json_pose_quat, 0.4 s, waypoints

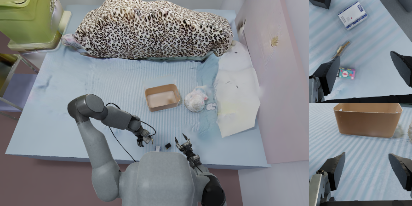R 321 -150 155, 85 37 -37, 40 -92 1, 64. L 269 94 123, -18 -23 -96, -84 55 2, 70. Camera 39 33 1354, 41 1 -91, 5 -100 1
{"right": {"position": [0.321, -0.150, 0.155], "rotation": [0.112, -0.808, -0.173, -0.552], "gripper": 0.064}, "left": {"position": [0.269, 0.094, 0.123], "rotation": [0.135, 0.472, -0.869, 0.060], "gripper": 0.070}}

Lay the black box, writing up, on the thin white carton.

{"right": {"position": [0.254, -0.116, 0.100], "rotation": [0.151, -0.814, -0.249, -0.503]}, "left": {"position": [0.295, 0.130, 0.139], "rotation": [0.152, 0.407, -0.898, 0.065], "gripper": 0.074}}
